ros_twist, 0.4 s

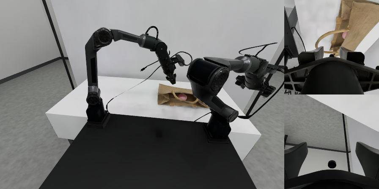R 131 -477 266, 44 -55 -71, 80 59 4, 87. L 206 -90 261, 27 -40 -87, 96 20 21, 39. Camera -482 -23 577, 84 14 -53, 17 -99 0

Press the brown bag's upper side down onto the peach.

right_twist: {linear: {x: -0.001, y: 0.000, z: 0.000}, angular: {x: 0.00, y: 0.01, z: 0.00}}
right_gripper: {position: 0.088}
left_twist: {linear: {x: 0.001, y: 0.000, z: -0.001}, angular: {x: 0.00, y: 0.00, z: 0.00}}
left_gripper: {position: 0.039}
